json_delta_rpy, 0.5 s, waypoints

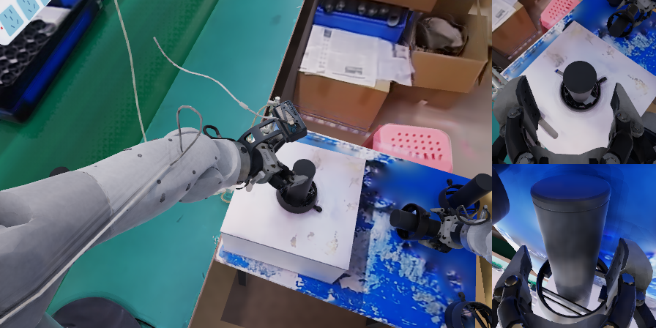R 562 -325 32, 39 27 -88, -91 1 -40, 85. L 476 65 321, 56 -63 -54, -75 -66 -1, 84. Camera 116 56 911, 48 15 -87, 30 -95 0

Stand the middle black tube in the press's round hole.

{"right": {"position": {"x": 0.1, "y": -0.1, "z": 0.0}, "grip": 0.67}, "left": {"position": {"x": -2.7, "y": -3.1, "z": -55.1}, "rotation": {"roll": -0.6, "pitch": 0.7, "yaw": -5.7}, "grip": 0.68}}
